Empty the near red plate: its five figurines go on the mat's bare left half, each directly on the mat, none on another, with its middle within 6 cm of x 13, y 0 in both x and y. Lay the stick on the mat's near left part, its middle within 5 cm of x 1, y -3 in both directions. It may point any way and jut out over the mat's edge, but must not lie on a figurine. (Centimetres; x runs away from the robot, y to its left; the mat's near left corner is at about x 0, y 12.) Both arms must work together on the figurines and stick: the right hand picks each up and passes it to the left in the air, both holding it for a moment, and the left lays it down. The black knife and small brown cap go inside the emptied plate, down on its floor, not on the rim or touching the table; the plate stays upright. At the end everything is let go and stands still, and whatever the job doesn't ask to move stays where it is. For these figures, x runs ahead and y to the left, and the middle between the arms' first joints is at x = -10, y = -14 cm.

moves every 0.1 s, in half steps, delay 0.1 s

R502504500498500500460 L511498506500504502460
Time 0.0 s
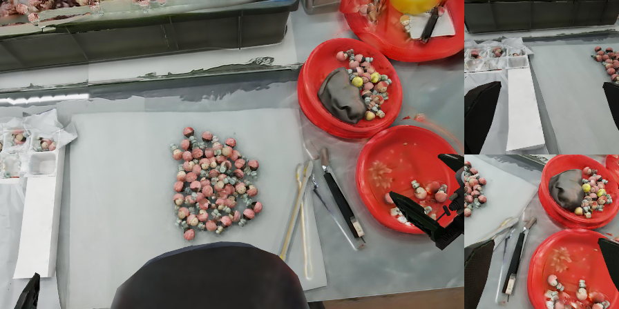C573 R559629281453558566582501557082e575626220 L427633251519526595598493482082e456640193

R504506501496502497460 L523496509502510502460
R504506501496502497473 L521496509502510502463
R506506501496500497493 L523494511502510502482e499486480
R508508501e508482483 L529492512501512504493e497482473
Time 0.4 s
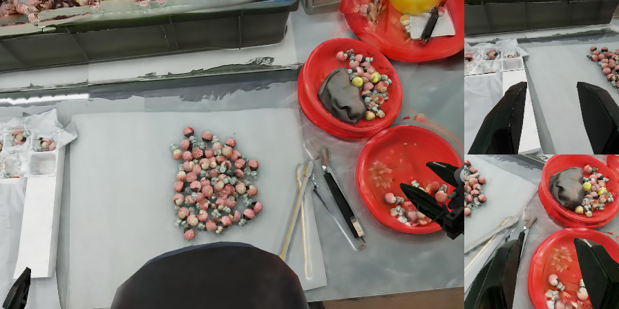C573 R559629281453559566582502557042e575625220 L429633252522527594598494479037e456640193

R510510501497502496500e511478481 L536488515503516504500
R502508498496500497500 L536486519505516505500
R506504503498502498500 L534490517503516506500
R508504501497502496500 L530492514501514504500e494486485
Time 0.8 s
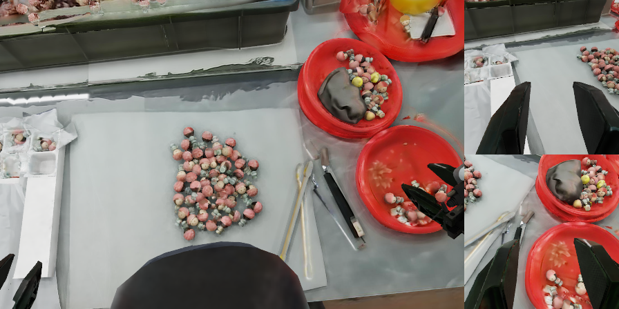C573 R561631282455561565583502556042e576623218 L434632255529526592596496471033e456638190

R508508501495500495500 L531492512501514504500e492484481
R510512499495502495500 L535490513503514504500
R512514500493502495500e509480489 L536488517505514505500
R512514502493502495500e509480489 L536490515503514504500
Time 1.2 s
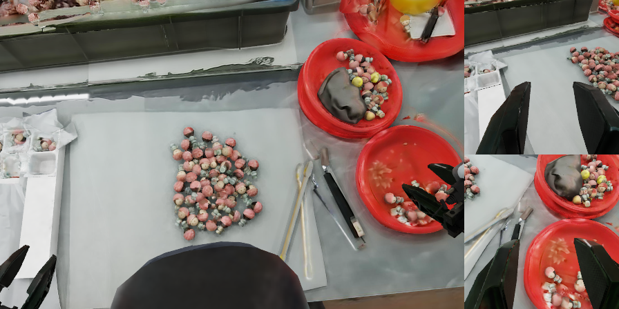C573 R562633282457564564584502555042e577622218 L439631257535527590593499464033e455636188

R508512501492500497500 L534490515501516504500
R508510501494502497500 L534492515502516502500e484488496
R508508499497502496500 L527494512502512502500e487488492
R510510499495502495500 L529492510502512502500
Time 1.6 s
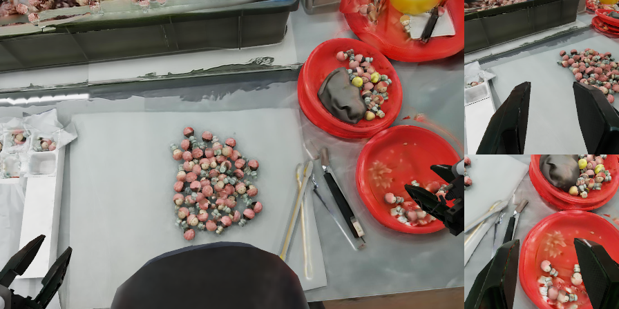C573 R563635282459567562584502554042e578619217 L444629260541527587590502457033e453636189

R512512502495502495500 L531490512504512503500
R514514502493502495500 L535490513501514504500
R516514502493504493500 L535492513502514502500
R516514500493504493500 L535492513502514502500
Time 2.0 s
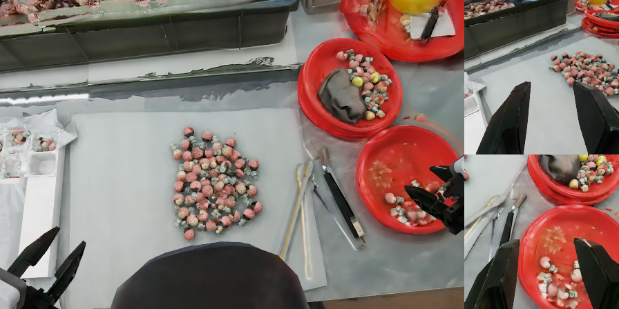C573 R564637282460570559584503554042e578619217 L449628262547527584587504451033e451635189

R516514500493504493500 L535494513502514502500e478486499
R514510500495504495500 L527496510500512502500e478482495
R512510502495502495500 L527494510502512502500
R514512500495504495500 L528490514504512501500
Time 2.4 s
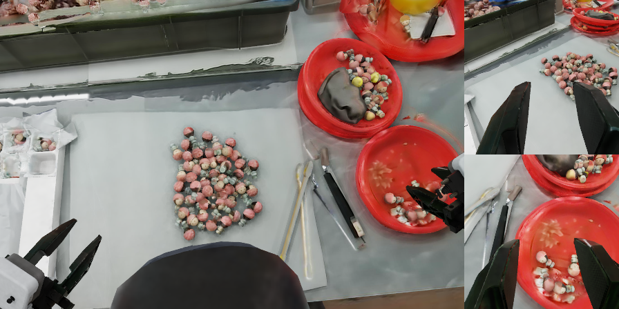C573 R566639282462573557585503552042e579618218 L454627264552528581583506444033e447634190

R516514500493504493500 L532490514504514503500
R516512500493504493500 L535494513502514502500
R516512502493502493500 L535494511500514502500e471484508
R516514500493504493500 L535494513499514504500e469478508
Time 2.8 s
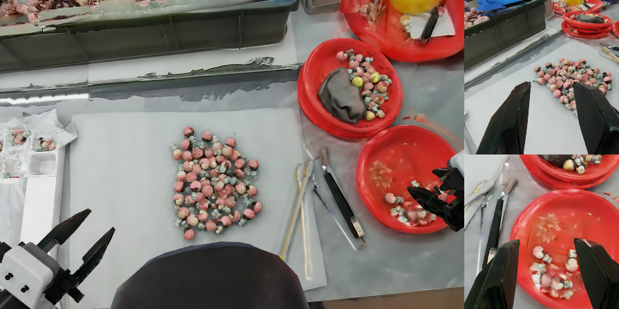C573 R567641282464576555586503551042e580617218 L459626266557528577578509438033e444633193

R514510502495504493500 L527494510500512502500
R514510502497502494500 L525492509502510500500
R516510502495502493500 L527492510504512501500
R516510502495502493500 L533492512502514502500
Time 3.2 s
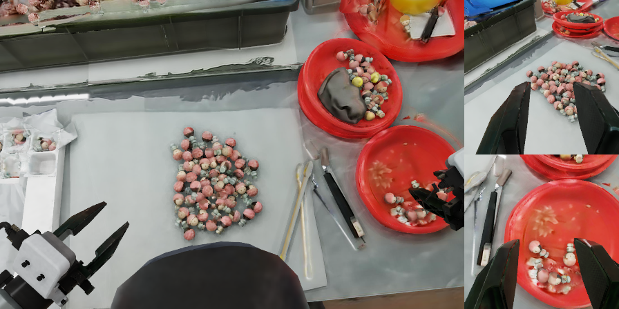C573 R569644282467578552587503550042e580616219 L464625268562529573574511433033e439631194

R516510502495504493500 L533494512502514502500e469480522
R516512502495504493500 L533494512499514504500e467474522
R516512502493504493500 L533492512502514502500
R514508502495502493500 L523492511502508498500
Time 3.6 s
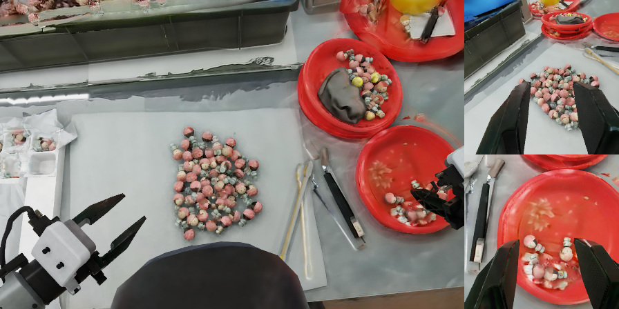C573 R571646282470581549587503549042e580616220 L469624270567531567567514427033e434628199

R514508504497502496500 L523496511500508500500
R514508504497504496500 L525496511500510502500e476480527
R516508504495502493500 L528494514500514502500e472472533
R516508504495502491500 L530492514500512500500
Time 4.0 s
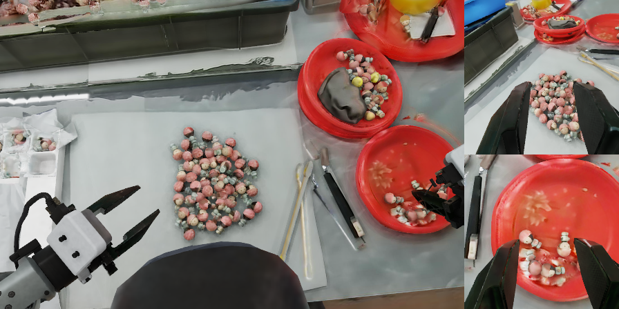C573 R572649282471584547588504547042e581615221 L474623272571532563561515423033e431626204

R516510504495504493500 L530488516502512500500
R516510504495504493500 L530492514502512502500
R514506504497504494500 L521498511500508502500
R514506504497502494500 L521498511498508502500
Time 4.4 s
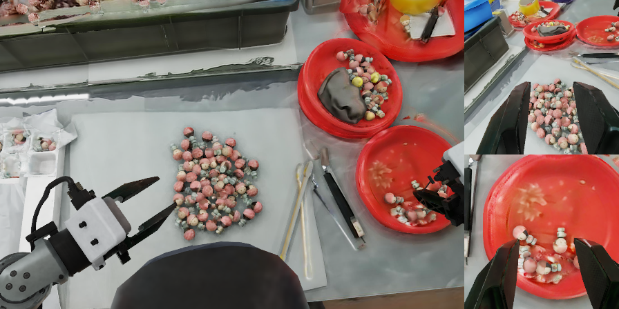C573 R574651282474586544589503546042e581614222 L480621275576532557554518418033e427622211

R514508504497502496500 L522496513500510502500e486476532
R514510504495502495500 L526494516500512502500e485472540
R513508506497502494500 L528492516500512500500
R513508506497502494500 L530490516500512500500
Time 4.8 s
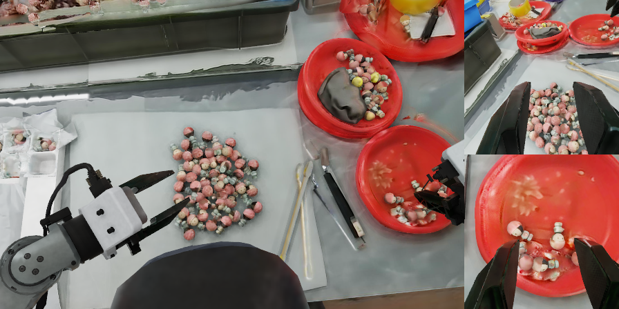C573 R575653282476588541589504545042e582614223 L484621276579533552548519414033e425619217

R516510504497502494500 L528494516500512502500
R513506506499502494500 L519498513499508504500
R511504506499502494500 L519500513499508504500
R509504505 L522496515500508502500
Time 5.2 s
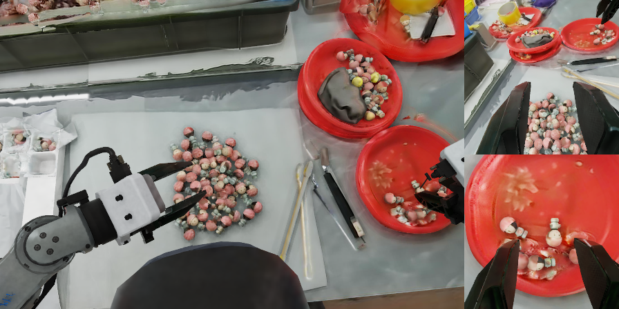C573 R576656282478590538590503544042e582614224 L490620278582534545541520411033e425618225

R511506506499502494500 L526492518502510502500
R511506506 L526494520499510504500
R509508505499500496500 L524496519501510506500
R509506505 L524496519501510506500
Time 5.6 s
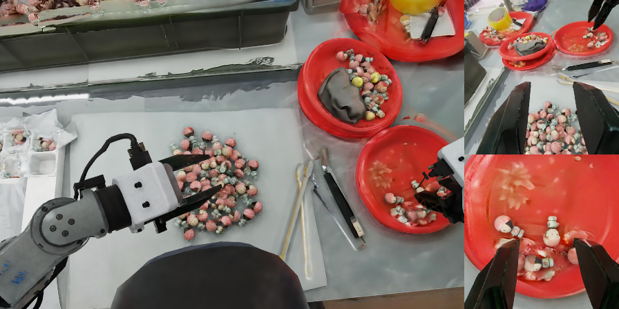C573 R577657282480591537590503543042e582614225 L495618280585535539534521408033e426617232

R509504505501500496500 L518496516501508504500
R509502507 L516494516502506502500
R507500507 L516492516502506502500
R505500507 L516490516504506503500
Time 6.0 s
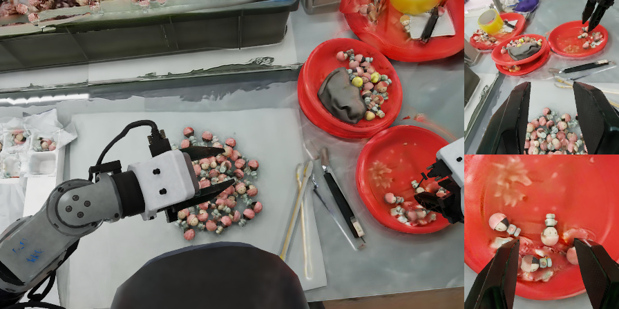C573 R578659282481591536590503543042e582615226 L499618282587537533527521406033e429617239

R505500505501500496500 L514490516504506503500
R505500505 L512490514504506503500
R505500505 L512488514506506503500
R507498505 L512488514506504503500
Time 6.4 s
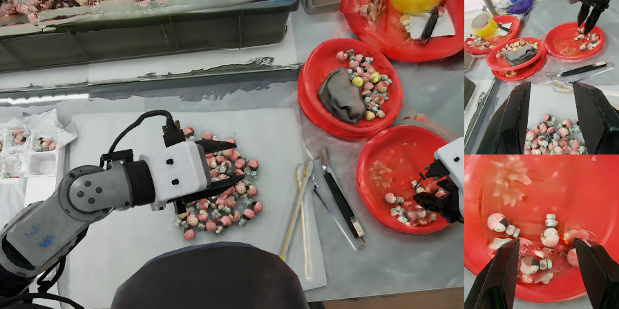C573 R578660282481592535590502543042e582615226 L502618283588538529522521405033e431616243

R505498507 L510488513506504503500
R505496507 L510488513
R505496507 L508488513504502501500
R505496505 L507488511
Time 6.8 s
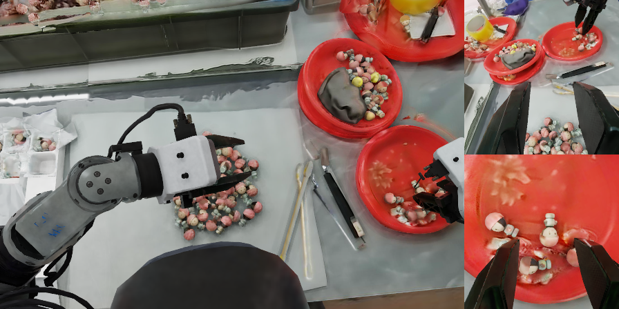C573 R578661282481592535590502543042e582615226 L504618284588539526519522404033e432616246

R505498505 L507486511506502501500
R505496505 L505486509506502501500
R505498505 L505486511506502501500
R505498505 L505486511
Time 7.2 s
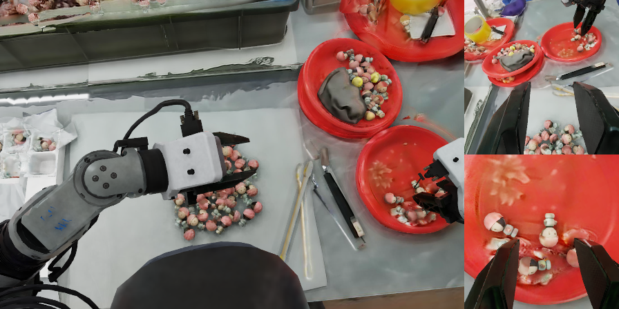C573 R578661282481592535590502543042e582615226 L506618285588540525517522404033e434616248

R505498505 L507484511506502499500
R503496506 L507484511506504499500
R503496506 L507482511506504501500
R503496506 L509480511506504501500
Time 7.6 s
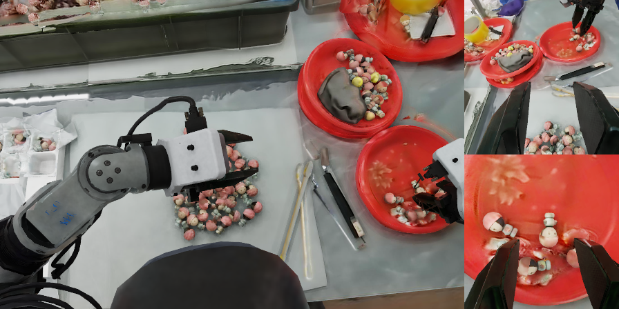C573 R578662282481592535590502543042e581615226 L507618286588541523515522404033e434615249

R505498505 L509482509506502501500
R505498505 L507486509
R505496505 L505486511
R503494504 L503486510506500499500
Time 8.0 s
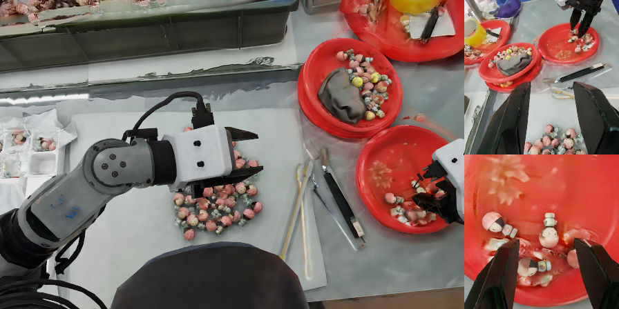C573 R578662282481592535590502543042e581615226 L508618286589541521513522403033e435615250

R503494504 L501484510506500499500
R503494504 L499484508506500499500
R505494507 L501482506506500499500
R503494506 L501482506506500497500
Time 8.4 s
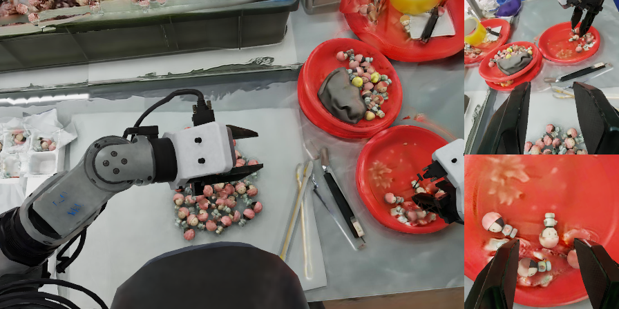C573 R578662282481592535590502543042e581616226 L508618287588542521513522403033e436615251

R503494504 L501482506506500497500
R503494504 L501484506506500497500
R503494504 L501484506506498499500
R503494504 L499484506506498499500
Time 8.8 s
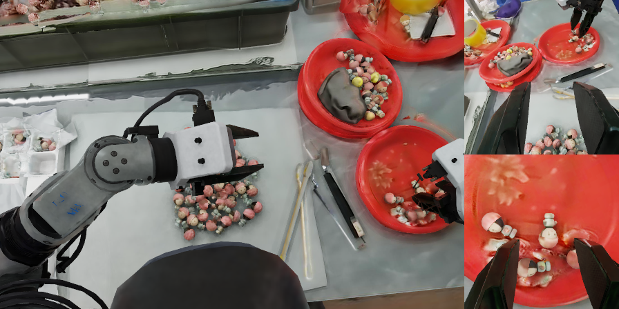C573 R578662282481592535590502543042e581616226 L508618287589541521512522403033e436615251

R503494504 L499484506506498499500
R503496504 L501484504506500499500
R503496504 L499484506506500499500
R502496502 L499484506506500499500
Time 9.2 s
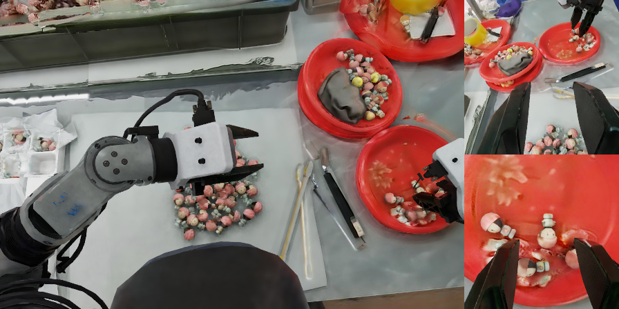C573 R579662283482592535590501543042e581616226 L508618287589541521513522403033e436615251

R502498502 L501484506506500499500
R502496502 L501482506506498499500
L499482506506498497500
L499482506506498497500
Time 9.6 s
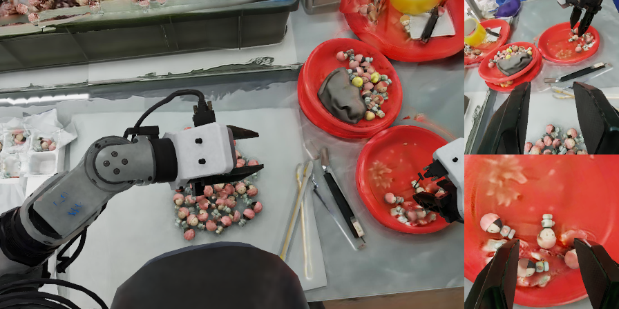C573 R579662283482592535590501543042e581616226 L508618287588542521513522403033e436615251

L501482506506500497500
L501482506506500497500
L501482506506500499500
L499482506506500499500
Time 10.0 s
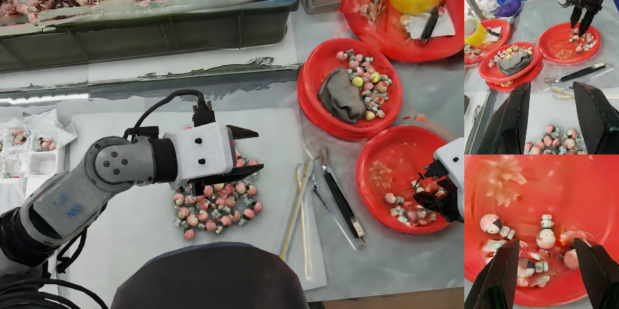C573 R579661283482592536590501543042e581616226 L508618287589541521513522403033e436615251

L499482506506500499500
L499484506
L499484506506498499500
L499484508506498499500
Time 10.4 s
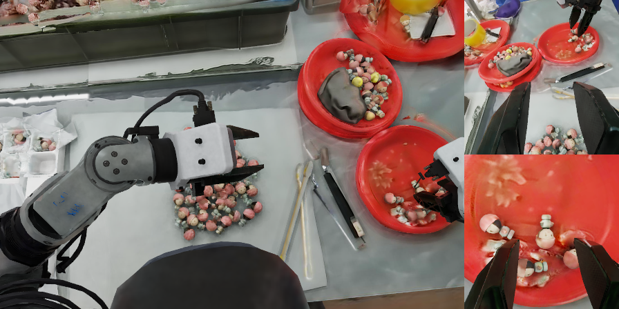C573 R579661283482592536590501543042e581615226 L508618286589541521512522403033e436615251

R500504502500500500490 L499484508506498499500
R500508502500498500490 L499484506506498499500
R498516500498496500494 L499484506506498499500
R498524500 L499484506506498499500
R498528500 L499484506506500499500
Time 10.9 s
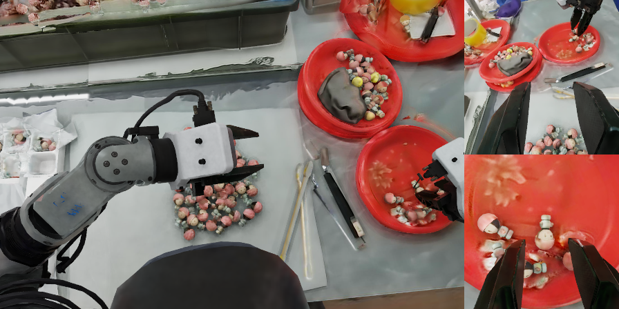C573 R579662283482592535590500544033e581616226 L508618287589541521513522403033e436615251

R498530500 L499484506506500499500
R498528500 L499486506
R498526500 L499486506
R496520499 L499486506
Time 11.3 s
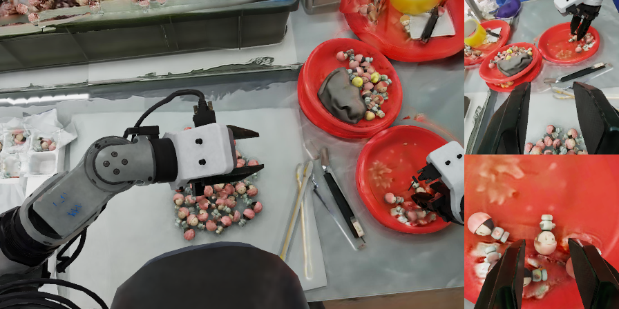C573 R579667283482592535589500545033e581617226 L508618286589542521512522403033e436615251

R496516499 L499486506
R496510501 L499486506
R498506502 L499486506
R496506499 L499486506
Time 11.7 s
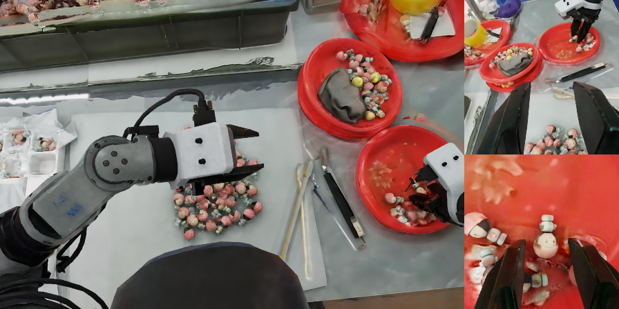C573 R579668283482592535589500545033e580618226 L508617287589541521512523403033e436614251

R496506499 L499486506
R496506497498498502467 L499490504
R496506497498498502467 L500494502
R494506497498500502481
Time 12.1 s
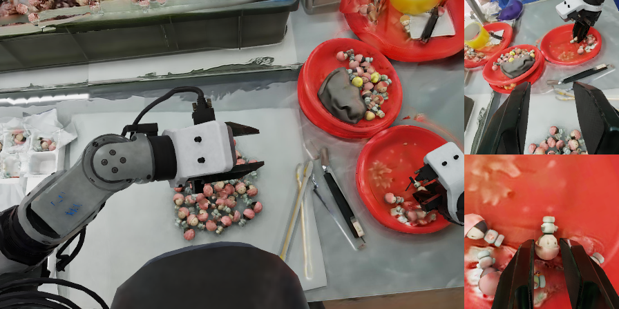C573 R579668284483592536589499545018e580618226 L508616287589541522512524404033e436614251

R494506497498500502484
R495506495498500502484
R495506495497500504484
R492492497
R490480497499498504490
R474460499503488504490
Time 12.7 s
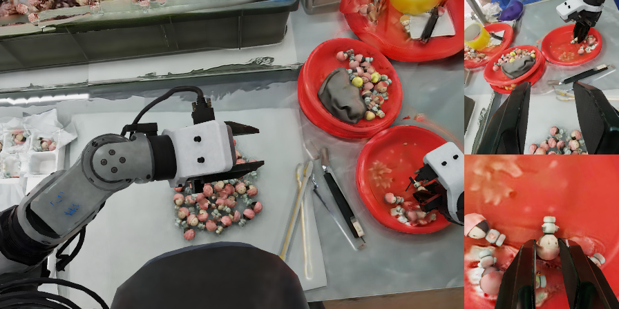C573 R579668283482592535589500546017e580618226 L508616287589541522512524404033e436614251

R459448503509478507490
R441444506513466510490
R430446509515462510490
R424446510517456510490
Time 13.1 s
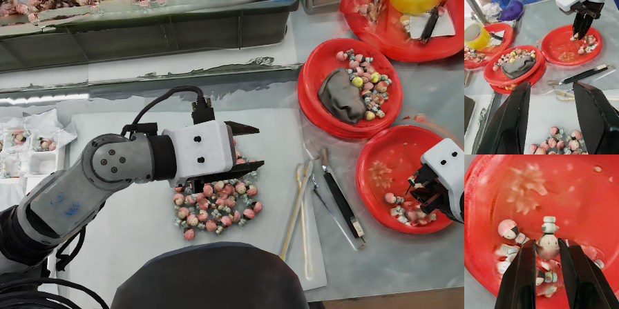C573 R573660284475590537582499557017e581615225 L508616287589541522512524404033e436614251

R422448508517456512490
R423450506517456512490
R423450506517456512490
R423448506517456510490
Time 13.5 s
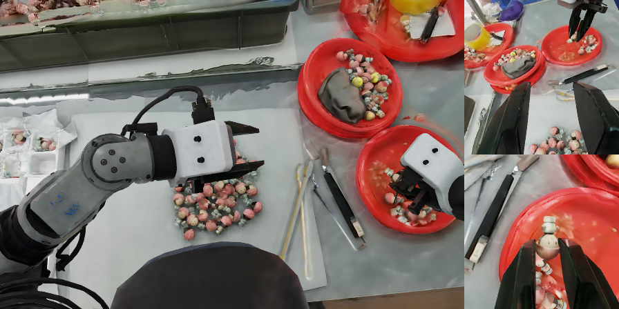C573 R561651285461584537565497576017e582613226 L508616287589541522512525404033e436614251

R423448506517456512490
R423448504517456512490
R423450504517456512490
R423450502515456512490
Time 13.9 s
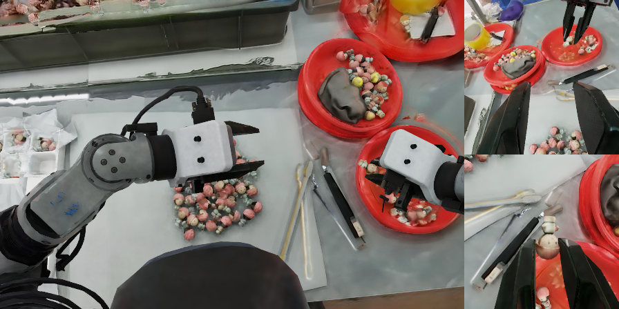C573 R548642287447578534543490590017e582613229 L508616287589541522512525404033e436614251

R423454500513456512490
R423454500513456512490
R424456498513456512490
R426456498511456511490
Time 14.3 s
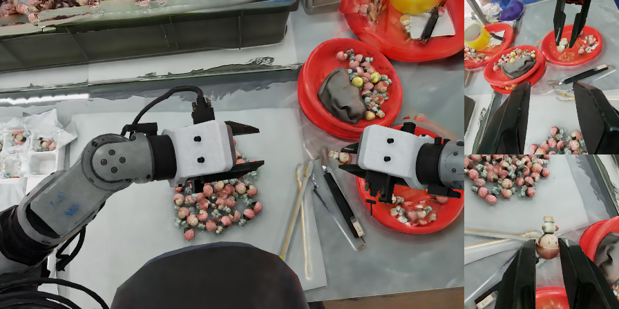C573 R535632288435572526519481596017e582611237 L508616287589541522512525404033e436614251

R428456499511456511490
R430458499509458511490e491472553
R434462499509458511490e487472553
R448472499505468509490
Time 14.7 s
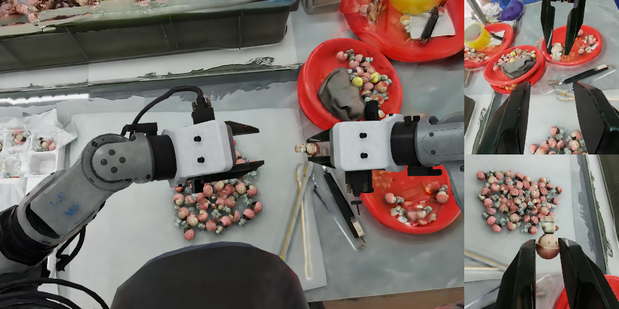C573 R523624288427566514493472596017e581608246 L508616287589541522512525404033e436614251

R460480499501478508490
R480494497497490504490
R492498499496496503490
hold
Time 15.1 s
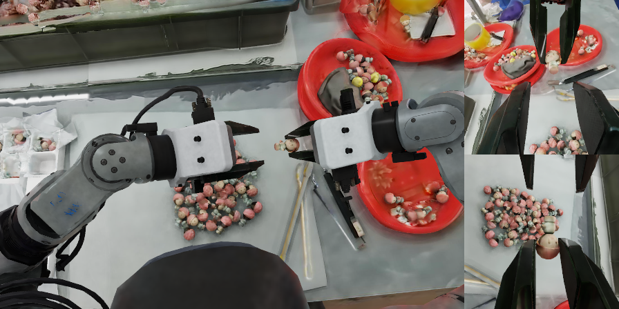C573 R517621288424564507482469593017e579606251 L508616287589541522512525404033e436614251

R498496500
R496496499
R496496499
R498496502
R498496502
R498496502
R496496501
R496496501
R496496499
